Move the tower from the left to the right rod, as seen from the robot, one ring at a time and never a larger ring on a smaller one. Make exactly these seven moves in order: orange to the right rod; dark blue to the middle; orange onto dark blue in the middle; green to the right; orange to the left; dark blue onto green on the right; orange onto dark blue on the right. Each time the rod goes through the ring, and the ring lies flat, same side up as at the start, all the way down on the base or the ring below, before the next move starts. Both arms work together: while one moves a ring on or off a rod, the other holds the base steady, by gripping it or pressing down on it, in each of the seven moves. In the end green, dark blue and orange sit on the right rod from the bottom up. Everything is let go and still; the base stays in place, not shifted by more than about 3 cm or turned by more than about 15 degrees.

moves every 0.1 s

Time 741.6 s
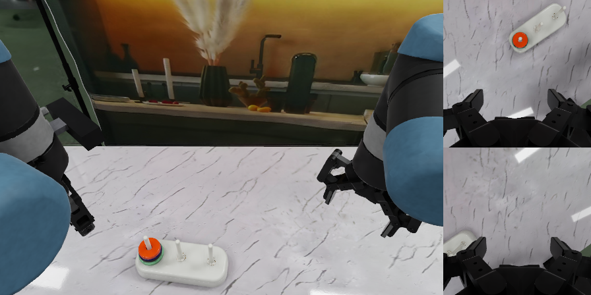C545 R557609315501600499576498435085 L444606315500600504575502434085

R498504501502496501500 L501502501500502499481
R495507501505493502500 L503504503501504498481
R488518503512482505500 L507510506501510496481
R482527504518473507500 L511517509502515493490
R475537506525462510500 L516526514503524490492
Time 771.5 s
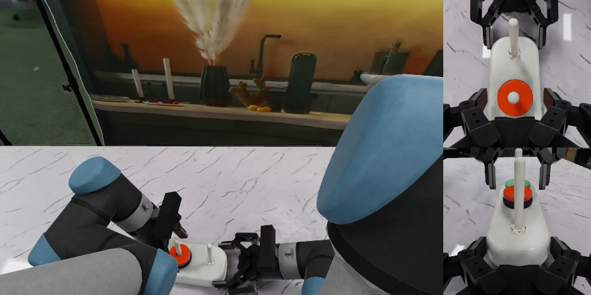C545 R499679326410542512513500599083 L479669328543590494487500401075

L500484501
L497469501
L493456503
L475459506
L457465508
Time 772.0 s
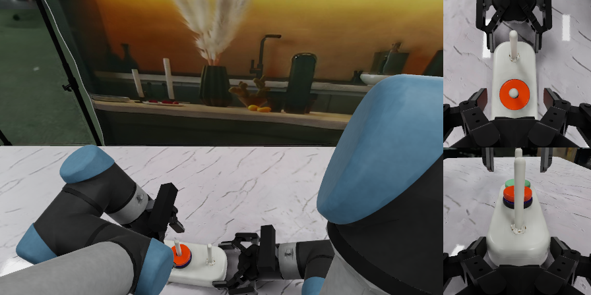C545 R499679326410542512513500599083 L477661328543590494487499401075

L447483510
L443499510
L455524508
L469543506
L482548504
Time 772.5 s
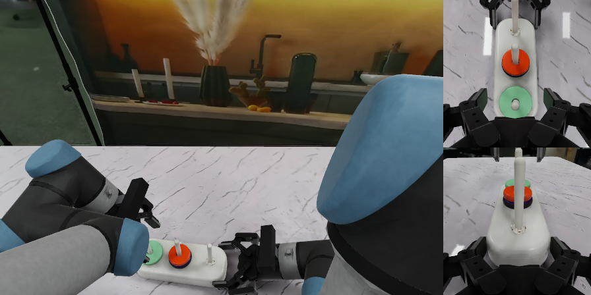C545 R499679326410542512513500599083 L463662330543590494487500401075

L490547502
L495534501
L498522500
L499513500
L499507500
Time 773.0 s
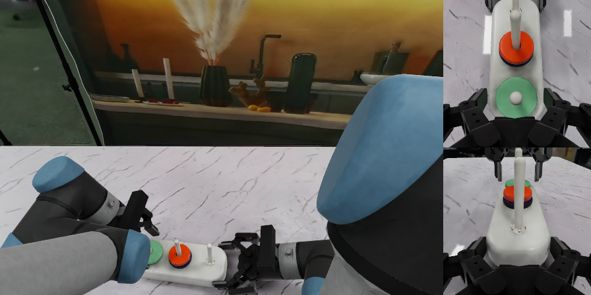C545 R499679326410542512513500599083 L461672331543590494487500401075

L499504500
L499502500
hold
hold
hold
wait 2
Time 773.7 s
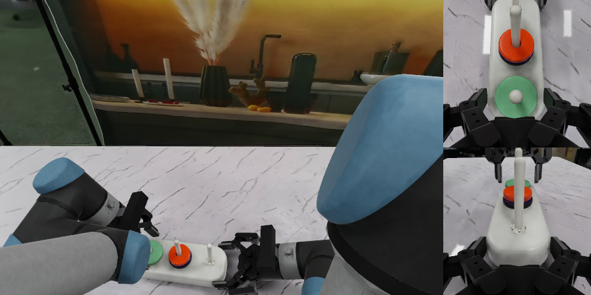C545 R499679326410542512513500599083 L461673331543590494487500401075

L500499499500500500460
L500498499500500500460
L500498499500500500460
L500498499
L501497500500500500460
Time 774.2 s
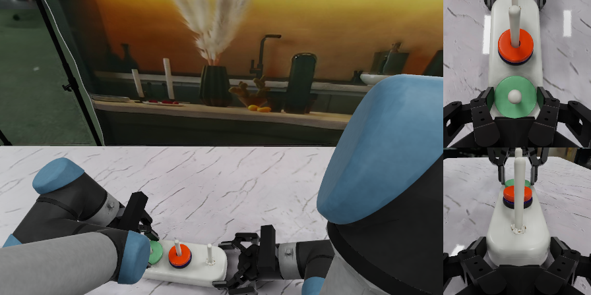C545 R499679326410542512513500599083 L461673330543590494487500401057

L501496500500500500460
L501491500500500500460
L501486501500500500460
L501472501
L501459501
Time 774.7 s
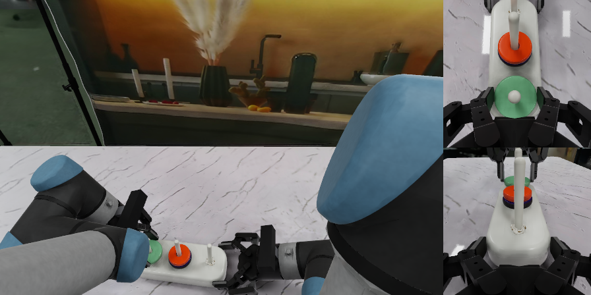C545 R499679326410542512513500599083 L461670330543590493487499401057

L501446501
L501436502
L501432502
L501431502
L501442501
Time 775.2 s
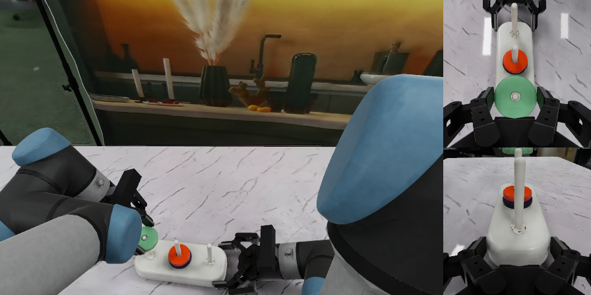C545 R499679326410542512513500599083 L461653330543590493487499401057

L501452501
L508468500
L515480499
L535489496
L553495494
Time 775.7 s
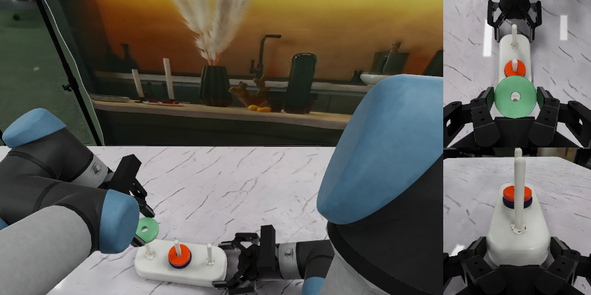C545 R499679326410542512513500599083 L464644330543590493487499401057

L573500491
L588502488
L589505487
L585506487
L565511490
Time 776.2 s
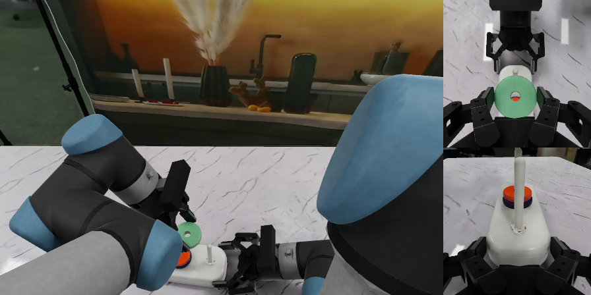C545 R499679326410542512513500599083 L488645327543590494487499401057

L546516492
L528514495
L515511497
L508506499
L504503500
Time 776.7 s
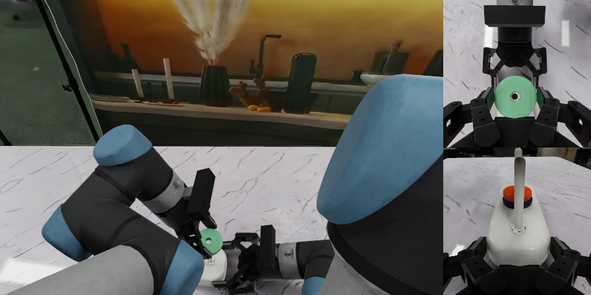C545 R499679326410542512513500599083 L497649325543590494487499401057

L502501500
hold
hold
hold
hold
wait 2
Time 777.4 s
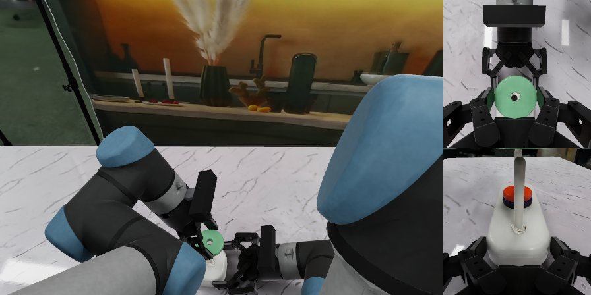C545 R499679326410542512513500599083 L497649325543590493487499401056

hold
hold
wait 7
L499503500
L498505501
L498508501
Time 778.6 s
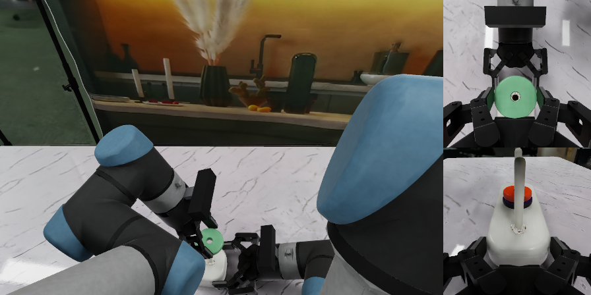C545 R499679326410542512513500599083 L497649326543590494487500401056

L498510500
L498511499
L498511499
L498511498
L498511498
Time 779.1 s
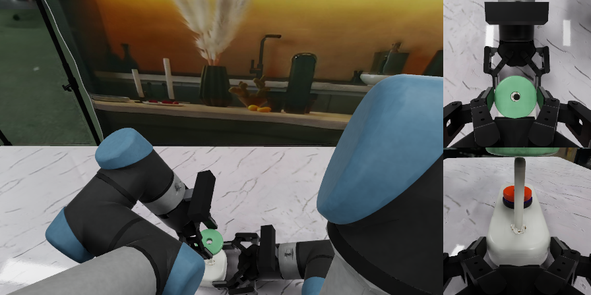C545 R499679326410542512513500599083 L497650326544590494487500401056

L499514498
L499516498
L499526498
L498536497
L498548497
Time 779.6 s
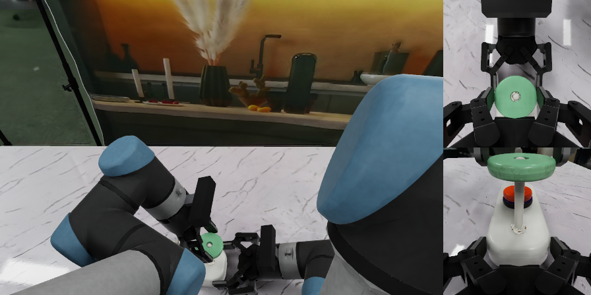C545 R499679326410542512514500599083 L497656326544590494487500401057

L498557497
L499555498
L500550499
L499536499
L500500500
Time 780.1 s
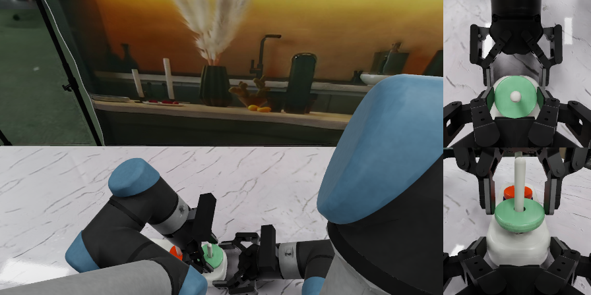C545 R499679326410542512514499599083 L497668326544590494487500401057

L500500500500500500490
L499496499
L499497499
hold
hold
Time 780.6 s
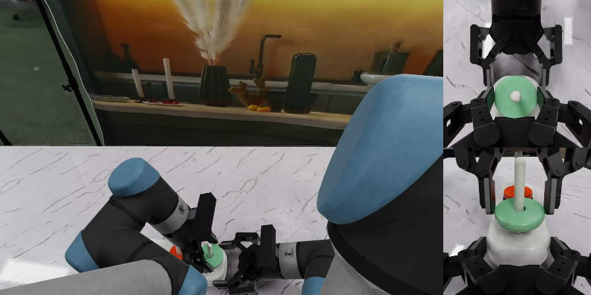C545 R499679326410542513514499599083 L497667326544590494487500401056

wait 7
L499502499
L500503499
L500505499
L500507499
L500511499
L500514499
L500516499
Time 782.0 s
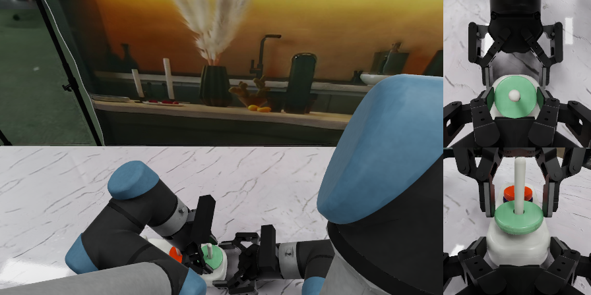C545 R499679326410542513514499599083 L497669326544590495487501401056

L500516499
L500513499
L500510499
L500506499499500500519
L500503499499500500519
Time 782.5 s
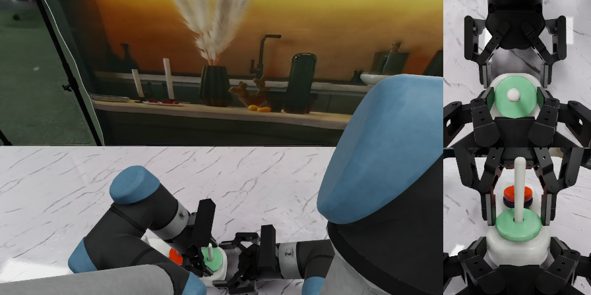C545 R499679326410542513514499599083 L497672326544590495487501401056

L500502499499500500519
L500502500499500501519
L500502500500500501516
hold
hold
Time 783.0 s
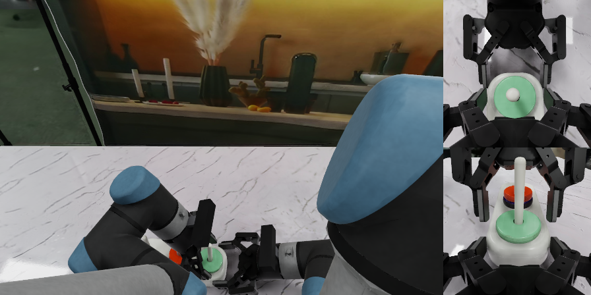C545 R499679326410542513514499599083 L497672326544590495487501401075

hold
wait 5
L500492500
L500485500
L499466500
L499449500
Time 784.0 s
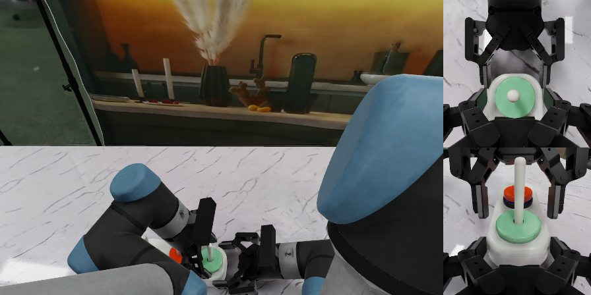C545 R499679326410542513514499599083 L497669326543590494487500401075

L485448502
L472451504
L455468506
L442483507
L449509506
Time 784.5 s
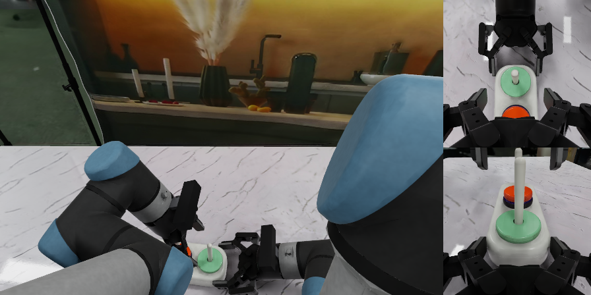C545 R499679326410542513514499599083 L488658327543590494487500401075

L459530505
L473537503
L484540501
L491530499
L495520498
